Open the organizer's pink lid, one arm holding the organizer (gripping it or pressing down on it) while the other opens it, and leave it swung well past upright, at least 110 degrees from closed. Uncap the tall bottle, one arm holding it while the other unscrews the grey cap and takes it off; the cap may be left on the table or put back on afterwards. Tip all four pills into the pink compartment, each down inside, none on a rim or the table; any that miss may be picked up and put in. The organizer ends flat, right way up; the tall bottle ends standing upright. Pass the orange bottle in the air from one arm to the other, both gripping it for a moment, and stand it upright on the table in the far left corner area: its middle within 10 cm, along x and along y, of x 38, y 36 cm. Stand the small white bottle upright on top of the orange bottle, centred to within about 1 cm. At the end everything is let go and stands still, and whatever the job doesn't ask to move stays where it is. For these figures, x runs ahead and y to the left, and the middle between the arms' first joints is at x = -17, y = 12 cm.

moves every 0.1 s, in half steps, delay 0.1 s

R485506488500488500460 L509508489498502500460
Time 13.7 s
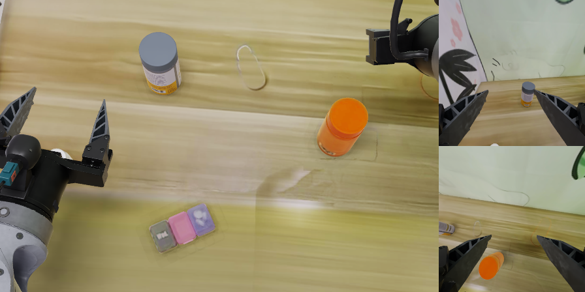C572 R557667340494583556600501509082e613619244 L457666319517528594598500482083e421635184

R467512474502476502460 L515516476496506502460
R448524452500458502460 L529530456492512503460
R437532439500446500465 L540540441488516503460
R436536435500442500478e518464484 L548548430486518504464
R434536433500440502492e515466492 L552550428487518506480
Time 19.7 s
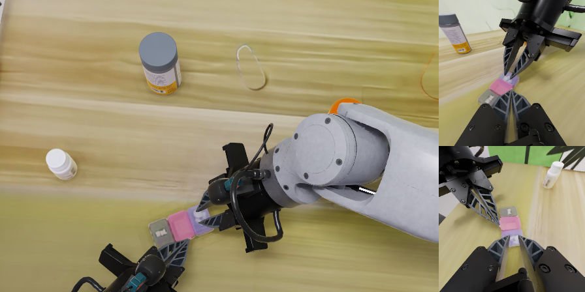C572 R493708291436576487479499598014e596631262 L490708283546558567582500443000e418634184

R506506495 L487474526
R506506497 L486476534
R506506497 L482480538
R506506495 L482486538
R506506497 L485492532
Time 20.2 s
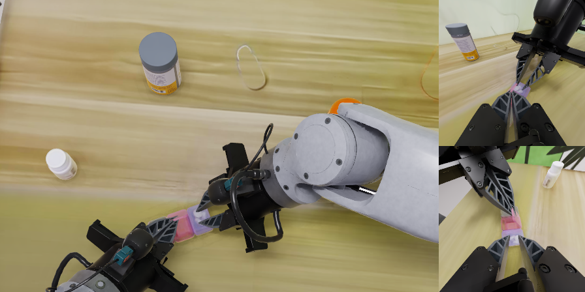C572 R493708291436576487479499598014e596631262 L486703290546558567582500443000e417635186

R506506497 L492496519
R506506497 L495500507
R506506497
R506506497
R506506497
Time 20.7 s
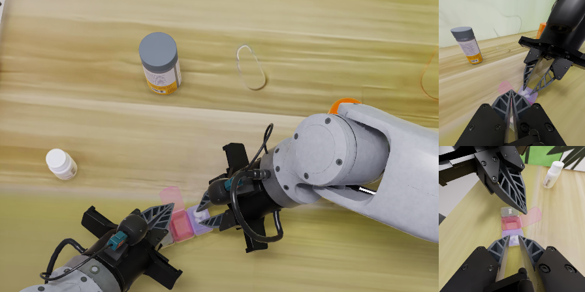C572 R493708291436576487479499598014e596631262 L485703293546558567582500443000e417636188

R506506497
R506506497
R506506497
R506506497
R501486510501496492540
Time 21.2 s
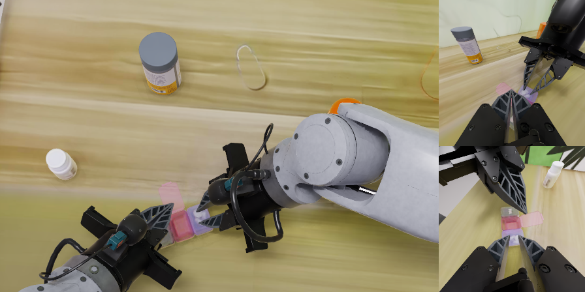C572 R493708291436576487479499598014e595630264 L485703293546558567582500443000e416636188

R499466522502494486540
R484432558512492479538
R471406578515488472519
R461400597517484470507
R458406605516482468500
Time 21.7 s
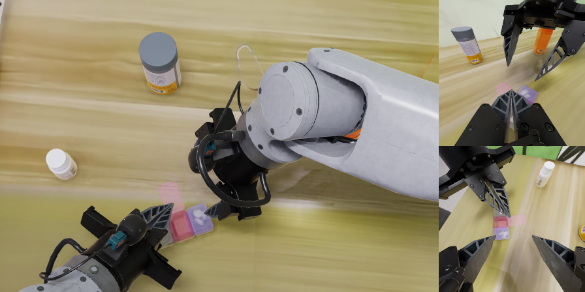C572 R492695303458590486471501596066e585621276 L485703293546558567582500443000e417636188

R455422616518484468500 L514478502509498493540
R451432622518484468500 L527458505519498486540
R453446620516484466500 L549466505530496479540
R451452618516484466500 L563478509537494476540
R457468599515486472500e349436517 L555502502524496481532
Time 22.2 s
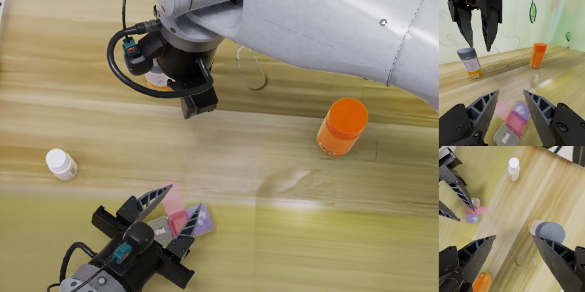C572 R484681333490599494459501591066e557605293 L493695295551535579584501445060e420637187

R461480583512490479500e357458496 L539508506517498486517
R476498555508494485500 L519504506509498493500
R479512525505496493500 L506504501
R486514504
R492506499
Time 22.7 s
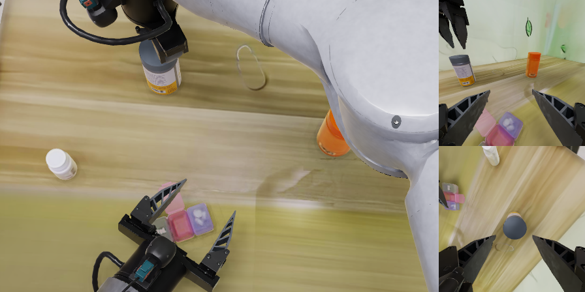C572 R480681345501600500454501589066e534599293 L498697296552526581584500446076e425641187

R494500499
R496498498
R494498499
R494498499
R496498498
hold
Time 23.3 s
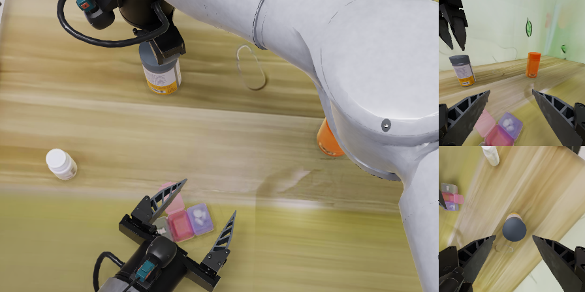C572 R479681345501600500454501589066e532600293 L498696296552526581584500446076e425641187

hold
hold
R498520500
R496542500
R498550496
R499546494
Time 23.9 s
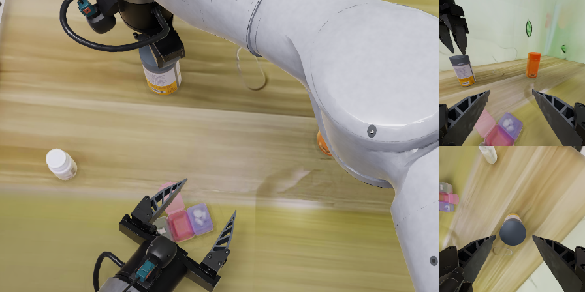C572 R479686345501600500454500589066e531602292 L498696296552526581584500446076e425641187

R500526496498500498460
R500510496498500498460
R498502498500500500460
R500502498500500500460
R502502500500500500460
